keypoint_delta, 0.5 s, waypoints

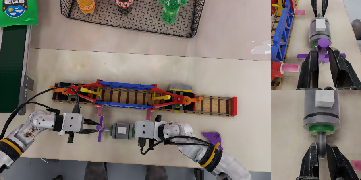R 18 817 72, -60 80 5, 8 -1 100, 12. L -123 759 82, 87 49 -6, -7 2 -100, 13. Camera 850, 0 97 26, 100 0 0

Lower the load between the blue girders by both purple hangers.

R500500501502499509501500486 L506500500501500513499500487
